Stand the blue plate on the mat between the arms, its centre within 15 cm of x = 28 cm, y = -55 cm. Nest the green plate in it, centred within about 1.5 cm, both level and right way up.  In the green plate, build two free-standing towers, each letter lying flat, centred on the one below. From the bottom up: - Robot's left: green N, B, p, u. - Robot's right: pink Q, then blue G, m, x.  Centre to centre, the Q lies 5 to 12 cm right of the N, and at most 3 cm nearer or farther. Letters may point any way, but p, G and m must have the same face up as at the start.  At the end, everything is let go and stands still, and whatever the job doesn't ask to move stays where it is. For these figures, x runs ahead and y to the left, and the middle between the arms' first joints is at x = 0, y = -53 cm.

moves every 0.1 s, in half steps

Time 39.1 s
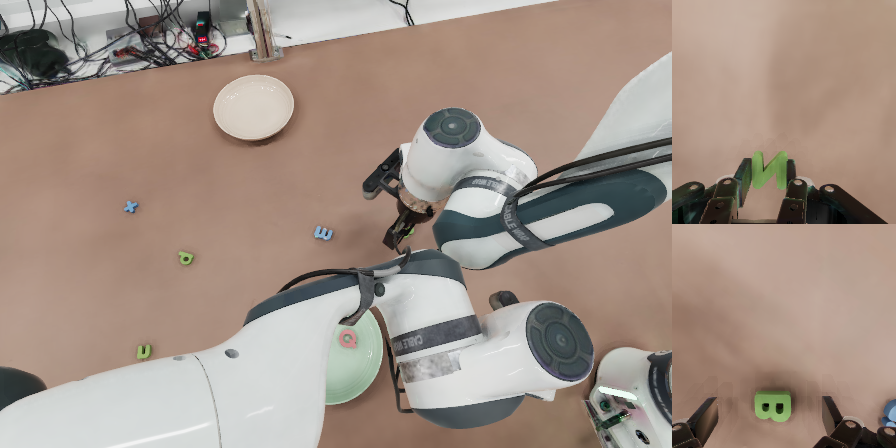C568 R535686321500600500565500576084e601535278 L544675254499600502543502410028e439564223

L379426502
L342456502
L320482501493500496490
L308496498493500496490
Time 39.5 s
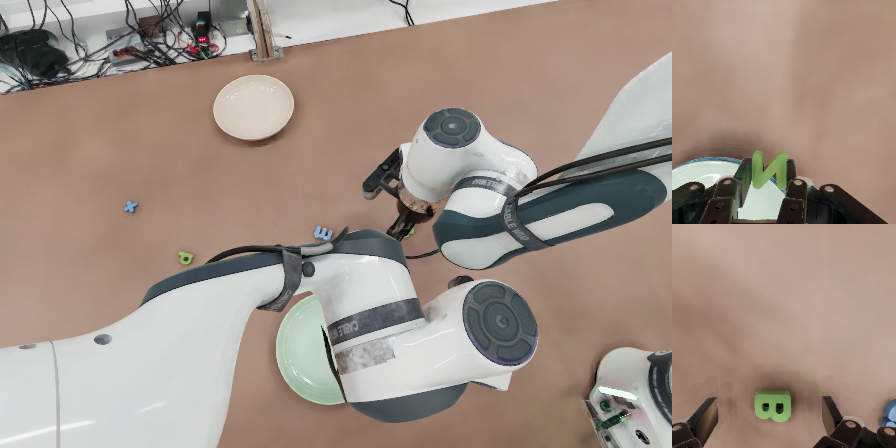C568 R535686321500600500565500576084e601535278 L523668258497600502543503410028e426547223

L308500496493500494490
L315498496495500495490
L346506494497500493490
L377514493497500493490
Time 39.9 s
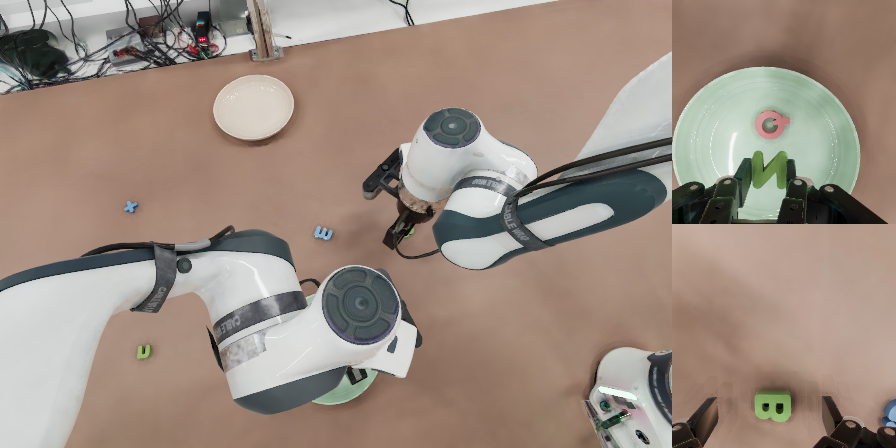C568 R535686321500600500565500576084e601535278 L495670260496600501544502410028e412535220

L422528491498502491490
L457538490498502491490
L487540493498502491490
L502540498497500493490
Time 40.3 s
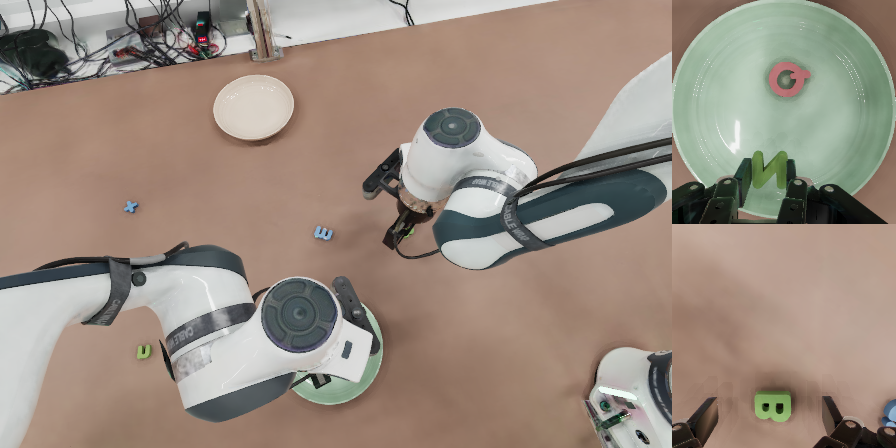C568 R535686321500600500565500576084e601535278 L483676258497600500544502410028e408533218

L516534503499502494490
L523532507499502494490
L526530510499502494490
L526528510499502494490
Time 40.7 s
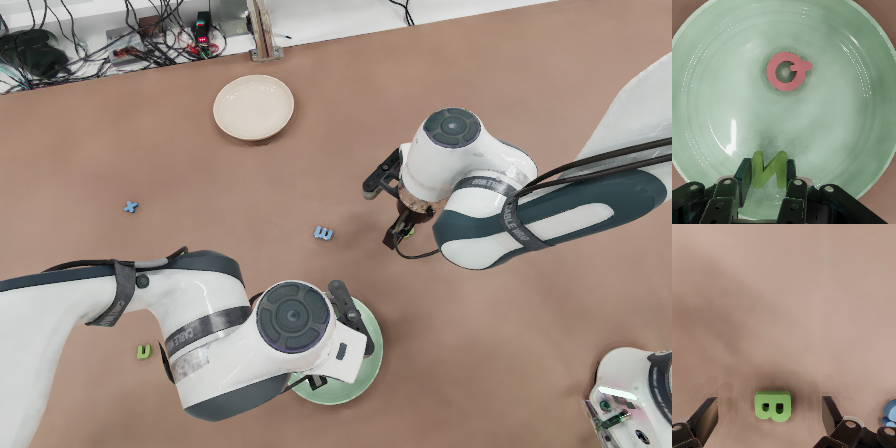C568 R535686321500600500565500576084e601535278 L482679257497600499544500410028e409534220

L526524512501502494490
L528520512501502494490
L528514512501502494490
L528510512501502494490
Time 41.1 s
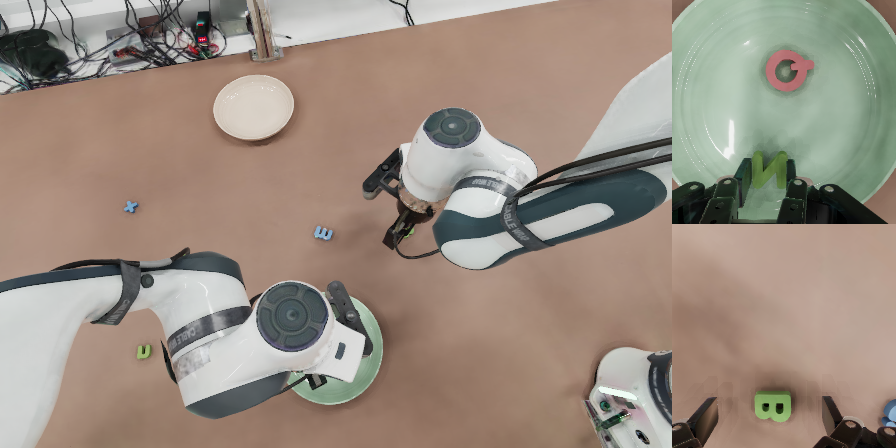C568 R535686321500600500565500576084e601535278 L482681257497600499544500410028e409534221

L528508512503502495490
L528508512503502495490
L528508512503502495490
L525508510
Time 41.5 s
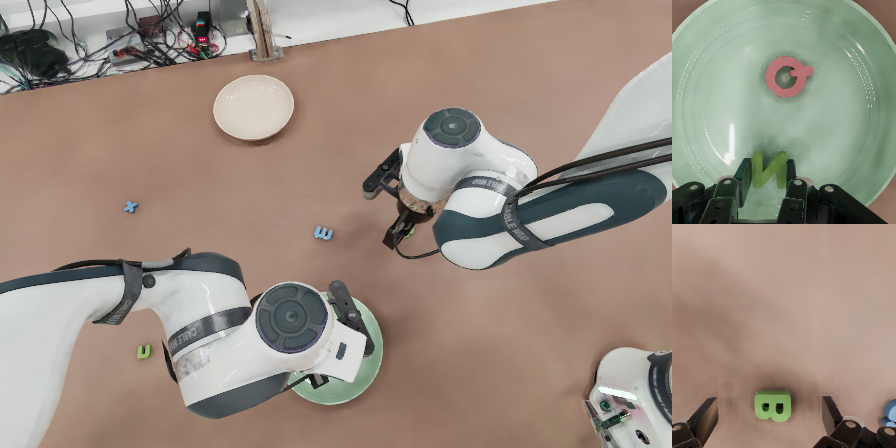C568 R535686321500600500565500576084e601535278 L484681258499600500544500410028e410535221

L519508506
L515504505
L509502504
L503500503
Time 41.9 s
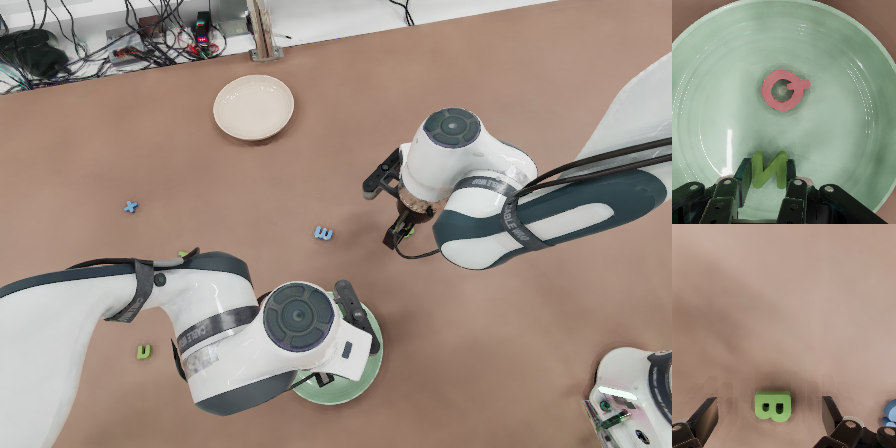C568 R535686321500600500565500576084e601535278 L486682259500600500543500410028e411536222

hold
L496498499
L496496499
L496496499
L496496499
L496496499
L496496499
L496496499
L496496499
L496496499
L496496499
L496496499
L496496499
L496496499
L496498499
L497498497
L497498497
L497500497
